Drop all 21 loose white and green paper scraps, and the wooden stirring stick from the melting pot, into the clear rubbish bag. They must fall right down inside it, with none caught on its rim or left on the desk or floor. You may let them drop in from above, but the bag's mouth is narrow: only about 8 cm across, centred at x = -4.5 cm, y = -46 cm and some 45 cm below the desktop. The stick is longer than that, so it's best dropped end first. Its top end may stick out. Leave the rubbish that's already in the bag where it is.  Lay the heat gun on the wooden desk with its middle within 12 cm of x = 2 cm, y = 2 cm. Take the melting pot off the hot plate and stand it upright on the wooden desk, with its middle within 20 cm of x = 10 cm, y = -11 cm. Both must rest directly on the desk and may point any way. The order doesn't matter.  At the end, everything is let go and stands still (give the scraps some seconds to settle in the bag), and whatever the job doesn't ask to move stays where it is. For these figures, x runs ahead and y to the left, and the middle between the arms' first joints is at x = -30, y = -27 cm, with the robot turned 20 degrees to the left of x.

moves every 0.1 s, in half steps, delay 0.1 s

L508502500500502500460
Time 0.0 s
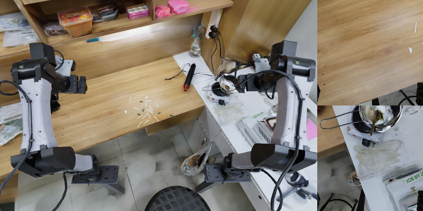C557 R592639361501589545600499500094 L413641362499589547600500502094

L516502501498506500460
L553510503496520501460
L591516506493534503467
L635526507491552502477
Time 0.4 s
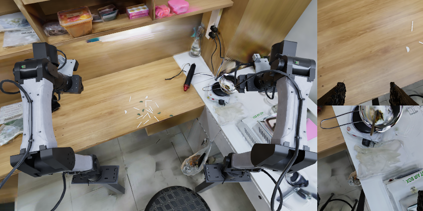C557 R592639361501589545600499500094 L420641363503589546600501492028

L653532509489558502493
L661536511491560502500
L660536514493560503500
L644530515498554500500
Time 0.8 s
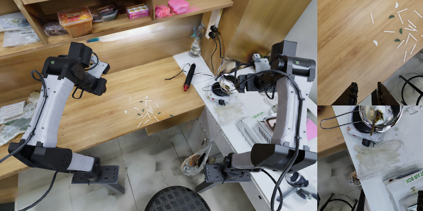C557 R592639361501589545600499500094 L447646363518591537590500457022

L629524516502548498500
L599512516505538497500
L581504514507532495500
L551496512507522495500
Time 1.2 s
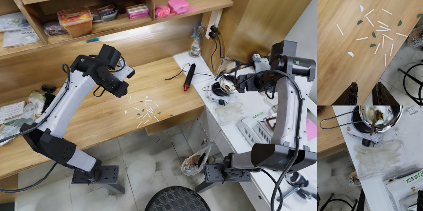C557 R592639361501589545600499500094 L464652365524592531579500439022

L535488509507516495500
L524484505505512495500
L520484504503508495500
L518486504503508495500
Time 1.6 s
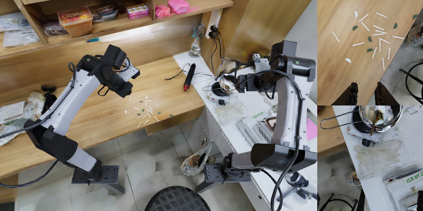C557 R592639361501589545600499500094 L466652366525592531577501436022

L518488502503508495500
L516488501503506495500
L516488499501506494500
L515490499501506494500
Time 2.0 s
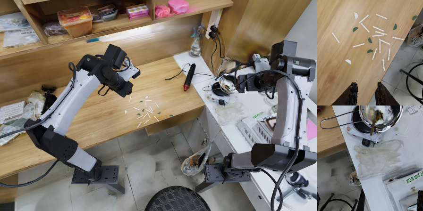C557 R592639361501589545600499500094 L467651366525591532576502435022

L510492500501504496500
L506498499
L504500499
hold
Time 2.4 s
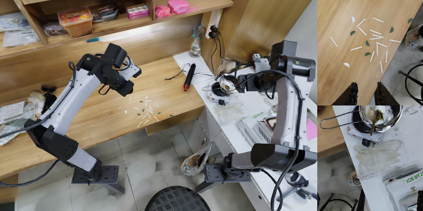C557 R592639361501589545600499500094 L469650366528591532575500433022

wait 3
L497506505
L496512509498496500500
L489542533489486502500
L483572552483476503500
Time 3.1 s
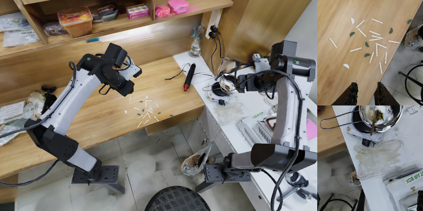C557 R592639361501589545600499500094 L469651367528590532574500433022

L474612578474462505500
L464634595472450507500
L458648604472442509500
L456650605473438511500
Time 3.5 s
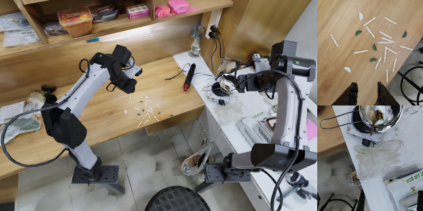C557 R592639361501589545600499500094 L467669381521595523585493448022

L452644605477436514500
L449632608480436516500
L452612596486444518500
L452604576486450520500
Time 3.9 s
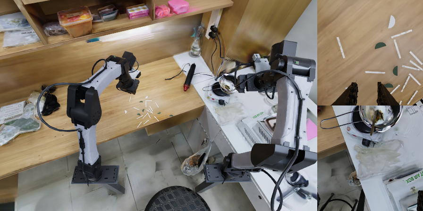C557 R592639361501589545600499500094 L464694397512598512596492473022

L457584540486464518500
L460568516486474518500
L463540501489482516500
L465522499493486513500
